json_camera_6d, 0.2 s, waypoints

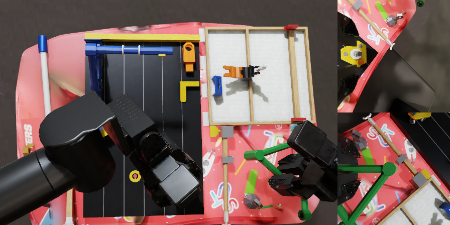R 241 135 797, -37 14 92, 55 -76 34, 14. L 24 157 744, 33 57 75, -77 62 -14, 33. Camera 858, 8 -14 -99
{"right": {"position": [0.241, 0.135, 0.797], "rotation": [-0.749, -0.631, -0.204, 0.551, -0.763, 0.337], "gripper": 0.014}, "left": {"position": [0.024, 0.157, 0.744], "rotation": [0.549, 0.534, -0.643, -0.769, 0.625, -0.137], "gripper": 0.033}}

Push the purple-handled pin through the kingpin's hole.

{"right": {"position": [0.240, 0.127, 0.772], "rotation": [-0.719, -0.638, -0.275, 0.530, -0.760, 0.377], "gripper": 0.000}, "left": {"position": [0.009, 0.150, 0.733], "rotation": [0.559, 0.599, -0.573, -0.782, 0.611, -0.125], "gripper": 0.034}}
